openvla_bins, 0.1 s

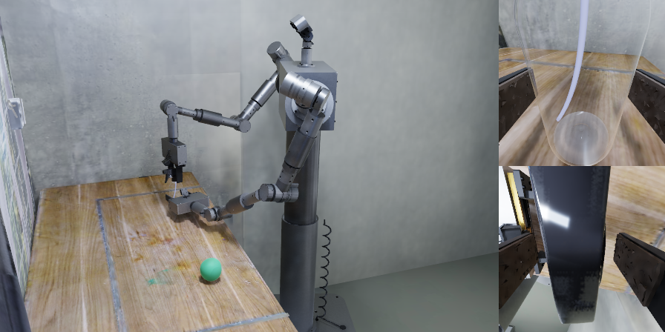R -319 48 2085, 0 94 34, -58 -28 77, 65. L -319 130 2116, -56 -21 80, 83 -19 53, 78. Base. Camera 899, 0 -94 -34

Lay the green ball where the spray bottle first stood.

129 122 126 128 128 128 212 132 129 122 128 128 128 255 128 128 128
